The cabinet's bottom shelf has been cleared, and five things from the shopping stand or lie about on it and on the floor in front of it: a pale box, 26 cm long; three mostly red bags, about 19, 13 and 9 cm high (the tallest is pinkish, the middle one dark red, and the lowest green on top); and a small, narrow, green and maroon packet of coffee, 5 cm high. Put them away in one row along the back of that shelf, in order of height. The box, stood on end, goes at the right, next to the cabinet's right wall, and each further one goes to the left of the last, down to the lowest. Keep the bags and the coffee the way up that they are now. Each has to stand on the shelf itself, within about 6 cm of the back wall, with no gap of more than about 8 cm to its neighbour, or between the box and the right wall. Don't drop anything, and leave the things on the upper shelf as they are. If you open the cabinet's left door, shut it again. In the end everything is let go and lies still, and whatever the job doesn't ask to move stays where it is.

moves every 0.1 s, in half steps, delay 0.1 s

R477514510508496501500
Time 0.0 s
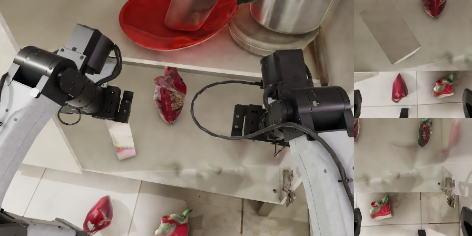C554 R545628337508588547599498488098 L457629348503590544599503487098

R454530518516494501500
R439536521522492500500
R440532517526494499500
R444530516528496499500
R446532514526496499500
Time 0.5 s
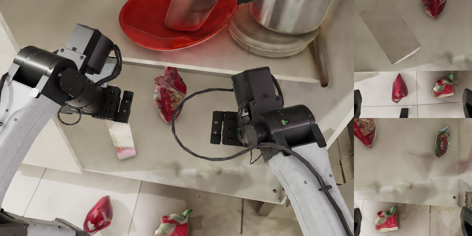C554 R533636343502582558600501496098 L457629348503590544599503487098

R446532514526494499500
R446530514526494499500
R445530512526492499500
R446530514526492498500
R445530512526492498500
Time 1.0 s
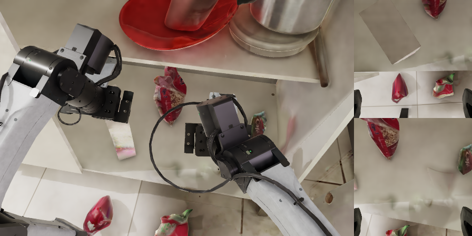C554 R518645347495570571600502506098 L457629348503590544599503487098

R445532512524492498500
R445532510524492498500
R445536512524492498500
R443542510524492496500
R443548510521492494500
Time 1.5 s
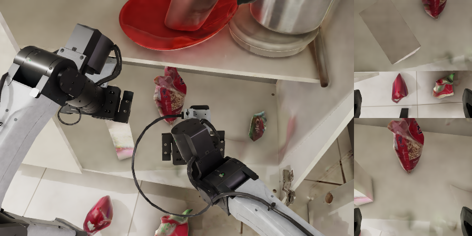C554 R504652350485554583599504515098 L457629348503590544599503487098

R443548508521492492500
R443548508523490492500
R442548504523490492500
R441550502523490490500
R441550500521490490500
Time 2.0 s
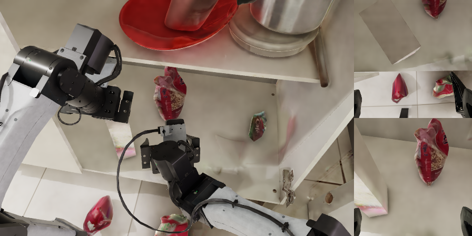C554 R489660352476538589597504524098 L457629348503590544599503487098

R441550500520490488500
R441550498523490490500
R441550498523490490500
R463542496514494487500
R467538496512494488500
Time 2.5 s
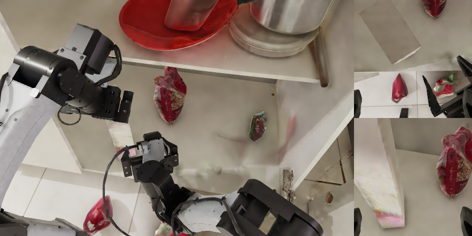C554 R475669352468523592594500533098 L457629348503590544599503487098

R465524498517494493500
R463530496515494493500
R471526497511496492500
R475516498510496496500
R474506501510498500500
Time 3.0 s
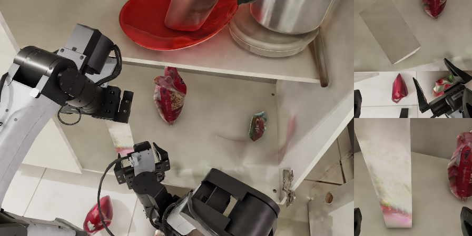C554 R469675352464516592593495537098 L457629348503590544599503487098

R474506501509498503500
R474502501509498503500
R472496505509498505500
R472496505509498505500
R472498503509498507500
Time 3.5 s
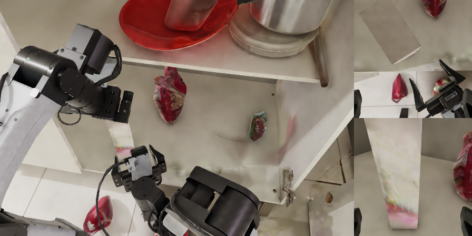C554 R466678351462512592592495539098 L457629348503590544599503487098

R476496502507498505500
R480494501
R484488503
R484486503
R484486503
R484486503
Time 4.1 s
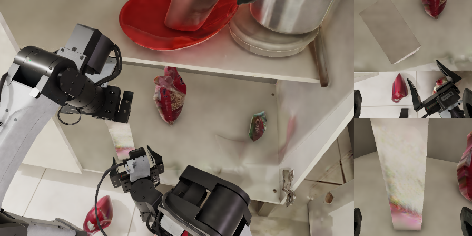C554 R464679351461510592592496539098 L457629348503590544599503487098

R490490502
R496496503
hold
hold
hold
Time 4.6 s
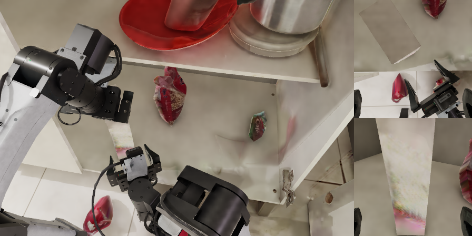C554 R463678351461508592592496539098 L457629348503590544599503487098

hold
R487502520500502500500
R475504541
R469508558
R474512561
R488510549
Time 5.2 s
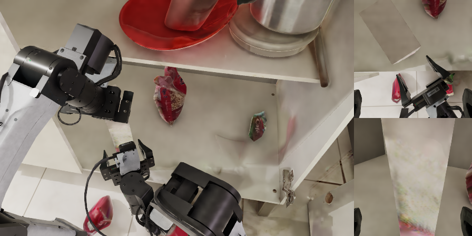C554 R457678357462507592592496538098 L457629348503590544599503487098

R491508542
R490508538500498498500
R491508540
R494512534
R498510523
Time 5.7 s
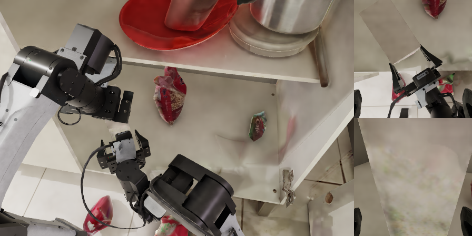C554 R454678365463506593593496537098 L457629348503590544599503487098

R499508520
R500508522
R498508525
R500510524
R500510524
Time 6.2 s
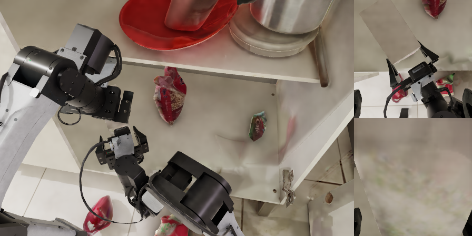C554 R453679368463506593593496537098 L457629348503590544599503487098

R502510522
R503508516
R504508511
R506508509
R506508509
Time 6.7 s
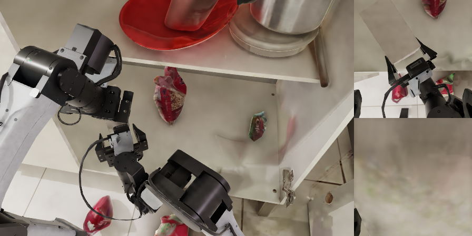C554 R452679370463506593593496538098 L457629348503590544599503487098

R506508509
R505506507
R501504504
hold
hold
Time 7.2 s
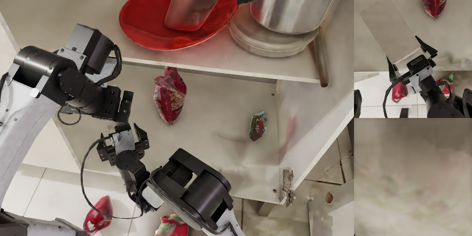C554 R453680371462507592592496538098 L457629348503590544599503487098

hold
hold
R502500500500502500460
R502500500500502500460
R502500500500502500460
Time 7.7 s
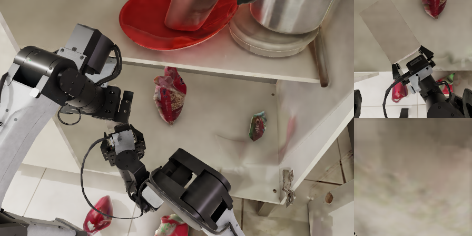C554 R453680371462507592592496538068 L457629348503590544599503487098

R500500498500500500460
R500500498500500500460
R500500498500500500460
R500500498500500500460
R500500498500500500460
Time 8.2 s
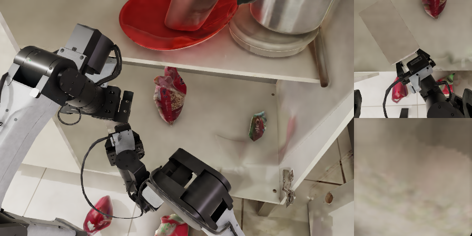C554 R453680371462507592592496538053 L457629348503590544599503487098

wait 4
R500476500
R500454500
R521428492498508500490
R544408484497516505490
R571412476499520508490
R587418473504522510490
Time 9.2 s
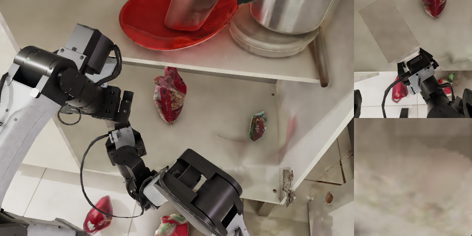C554 R456678370465516592593491536053 L457629348503590544599503487098

R589426472504522511490
R591432484506520511490
R595434496508522511490
R598436505508522511490
R599438511508522511490
